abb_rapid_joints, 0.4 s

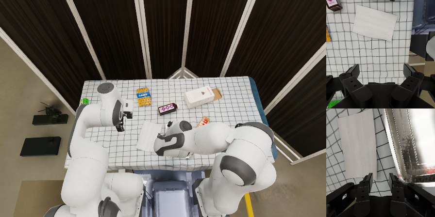R joints 80 -10 -31 -167 53 175 -28, 275 26 109, 9 35 -93, -34 -87 -36, 33. L joints -1 -40 0 -153 0 113 45, 332 244 306, -1 -1 -100, -100 1 1, 85. Camera -118 13 1253, 49 1 -87, -3 -100 -2
T_ROB_R: MoveAbsJ [79.9,-10.0,-30.6,-166.5,53.1,174.7,-27.9], vmax, fine, tool0;
T_ROB_R: g_MoveTo 32.6;
T_ROB_L: MoveAbsJ [-0.8,-39.7,0.4,-152.9,-0.3,112.6,44.7], vmax, fine, tool0;
T_ROB_L: g_MoveTo 84.9;

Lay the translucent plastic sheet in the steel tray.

T_ROB_R: MoveAbsJ [83.9,-2.0,-30.6,-160.3,71.7,173.4,-46.5], vmax, fine, tool0;
T_ROB_R: g_MoveTo 32.5;
